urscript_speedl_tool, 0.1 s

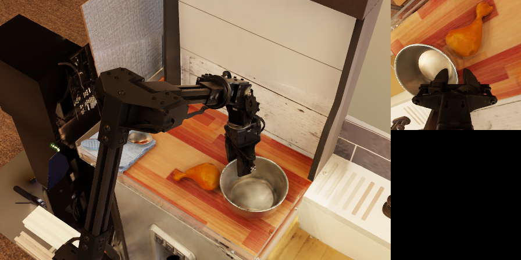R 77 739 568, 7 99 -14, -40 16 90, 27. Camera 775, 0 75 66, 100 0 0

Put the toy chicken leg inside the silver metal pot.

speedl(in_tool([0.005, -0.004, 0.014, 0.02, 0.04, 0.02]), a=5)
rq_move(120)
